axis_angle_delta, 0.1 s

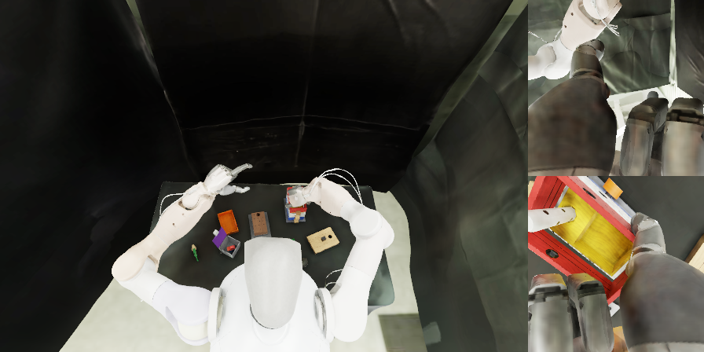R 555 -155 128, 50 -13 -86, -2 -99 13, 82, tips -59 -51 201, -58 -152 199, -22 -78 97, -3 -80 91, 16 -85 80. L 497 83 430, 34 -87 -36, 56 -12 82, 81, tips -56 52 198, -55 148 198, -25 78 97, -3 80 93, 15 86 83. Camera -113 10 1352, 56 0 -83, 0 -100 -1

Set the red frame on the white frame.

right position: 0.1 -0.1 -0.3; rotation: -0.53 -0.58 -0.62 0.7; gripper: 3.9; thumb: 0.0 0.0 0.0
left position: 0.0 0.0 0.0; rotation: 0.07 0.97 0.25 0.1; gripper: 8.3; thumb: 0.0 0.0 0.0; index: 0.0 0.0 0.0; ring: 0.0 0.0 0.0
